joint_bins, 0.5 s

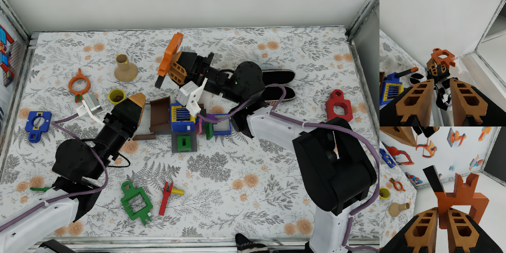R joints 27 117 69 61 -42 -69, 434 43 266, 34 92 17, 15 -24 96, 12. L joints -28 74 24 59 10 -73, 334 107 269, 80 -58 17, -31 -15 94, 24. Camera 5 -2 845, 42 0 -91, -1 -100 -1

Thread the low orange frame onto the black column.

130 131 130 137 124 116 0 128 128 128 128 128 128 69
